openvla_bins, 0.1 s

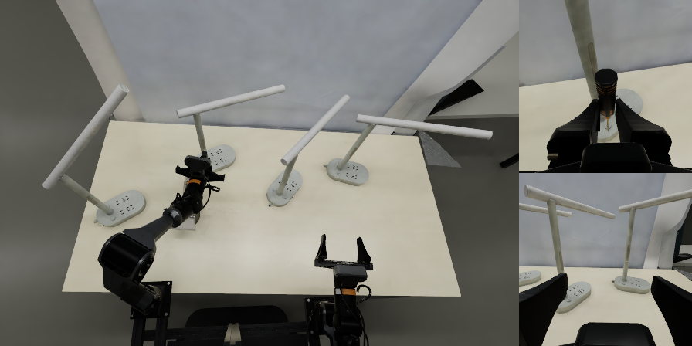R 242 199 830, 6 -90 43, 100 8 4, 99. L -195 -44 1005, 6 -66 75, 98 18 7, 19. Camera 1066, 8 -42 -90

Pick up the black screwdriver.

128 128 128 128 128 128 255 131 131 126 130 124 137 0
